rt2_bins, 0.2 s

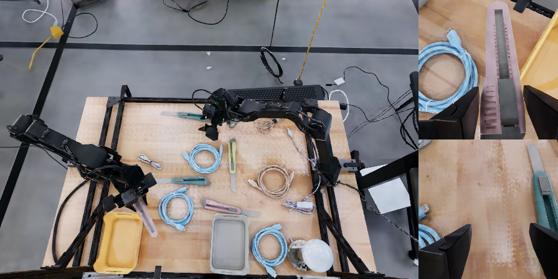R 212 46 74, 5 73 -69, 100 -9 -3, 49. L -147 246 134, -49 -33 -81, -56 83 0, 35. Camera -295 4 1033, 41 1 -91, 2 -100 0

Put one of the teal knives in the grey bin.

0 137 126 125 125 128 126 96 121 133 129 130 127 116 255
